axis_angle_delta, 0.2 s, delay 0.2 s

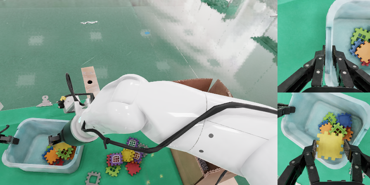R 498 89 184, 31 44 -85, 23 -90 -38, 54. L 566 282 108, 28 -14 -95, -26 -96 7, 13. Camera 222 -55 745, 60 -22 -77, -23 -97 10

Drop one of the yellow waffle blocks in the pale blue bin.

right position: 0.3 2.9 -2.8; rotation: 0.92 -0.09 0.37 3.7; gripper: 4.1
left gripper: 0.3
